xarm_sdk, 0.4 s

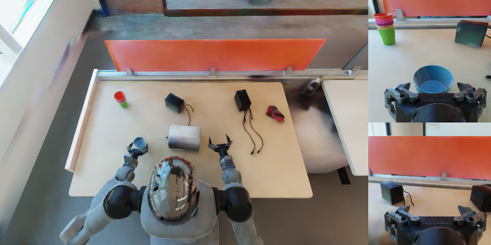R 427 -216 193, 96 16 -24, 16 -99 1, 102. L 425 304 61, 87 -9 -48, -9 -100 2, 101. Camera -87 -39 1366, 46 3 -89, 1 -100 -2
right.set_servo_cartesian([427.2, -216.3, 192.6, 177.5, -76.0, 11.8])
right.set_gripper_position(850)
left.set_servo_cartesian([424.8, 303.7, 60.5, 177.6, -61.4, -3.1])
left.set_gripper_position(842)

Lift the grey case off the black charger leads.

right.set_servo_cartesian([429.7, -202.2, 190.5, 197.2, -67.8, -6.4])
left.set_servo_cartesian([384.8, 306.0, 84.4, 177.6, -61.4, -3.1])
left.set_gripper_position(847)
